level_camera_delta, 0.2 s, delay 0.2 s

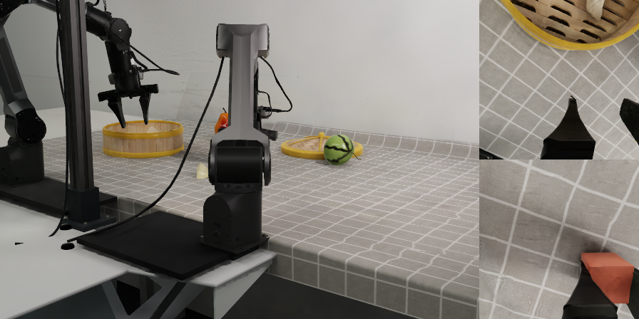R 22 319 1412, 5 99 15, 94 0 -33, 28. L -258 227 1454, 14 98 13, 99 -14 0, 49. Camera 336, 0 22 98, 100 0 0

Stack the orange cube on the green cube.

R496465484500498500496 L500500500500500500501
